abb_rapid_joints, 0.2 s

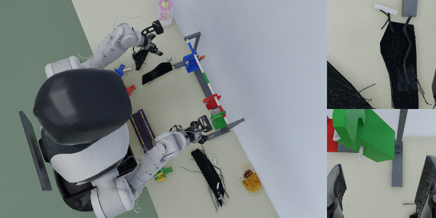R joints -83 -86 68 -129 -100 18 65, 466 -139 269, 89 3 -45, 3 -100 -2, 71. L joints 85 -72 -111 -114 58 -6 -78, 435 396 183, 63 -6 -77, 4 -99 10, 101. Camera 193 -221 1330, 11 23 -97, 92 -40 1
T_ROB_R: MoveAbsJ [-83.3,-86.3,68.4,-129.0,-100.1,18.1,65.2], vmax, fine, tool0;
T_ROB_R: g_MoveTo 71.0;
T_ROB_L: MoveAbsJ [85.3,-72.0,-111.1,-114.1,58.2,-6.1,-77.7], vmax, fine, tool0;
T_ROB_L: g_MoveTo 101.1;

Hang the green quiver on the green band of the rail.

T_ROB_R: MoveAbsJ [-80.8,-90.6,62.0,-127.2,-108.2,22.4,66.6], vmax, fine, tool0;
T_ROB_R: g_MoveTo 70.3;
T_ROB_L: MoveAbsJ [84.4,-69.3,-109.8,-111.7,57.6,0.2,-80.2], vmax, fine, tool0;
T_ROB_L: g_MoveTo 100.0;
